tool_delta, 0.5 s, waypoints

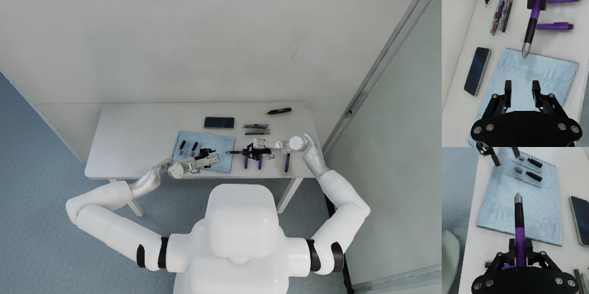R 128 1073 659, -82 53 20, -1 -36 93, 14. L -24 1052 629, 64 50 59, 27 57 -77, 27. Camera 1179, 1 84 54, 100 -1 0

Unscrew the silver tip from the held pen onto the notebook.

R512509512514508483486 L509504507494505513501
